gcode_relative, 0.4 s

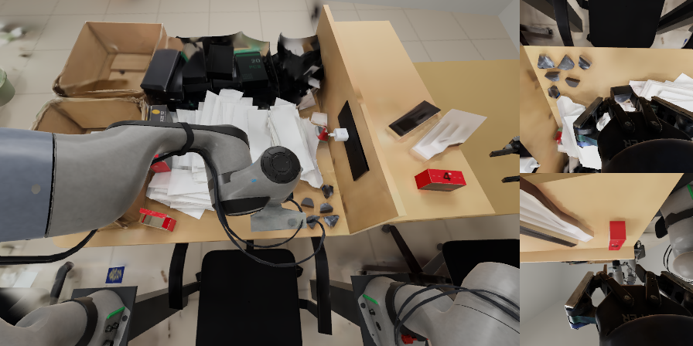R 316 -624 349, 5 87 -50, -100 7 3, 66. L 310 -75 133, 9 0 -100, -5 100 0, 41. Camera 124 -26 793, 40 -4 -92, -4 -100 3

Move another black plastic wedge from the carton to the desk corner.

T1 G91 G1 X0.0 Y0.0 Z0.0 A0.0 B0.0 C0.0 S66.3
T2 G91 G1 X18.9 Y-49.2 Z-24.2 A0.1 B-0.2 C5.4 S1.1
